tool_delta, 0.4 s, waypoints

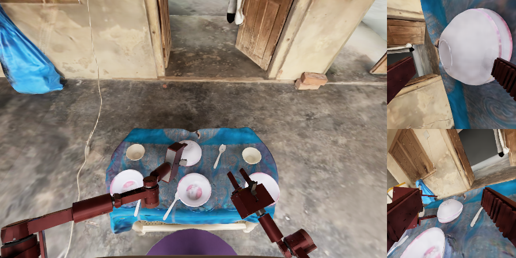R 185 724 321, -42 -4 90, 80 44 40, 69. L -50 813 466, 34 60 73, -25 80 -55, 91. Base. Camera 904, 1 79 61, 100 -1 0

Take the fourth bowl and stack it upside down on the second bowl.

R500500500500500500499 L500505480500500500501
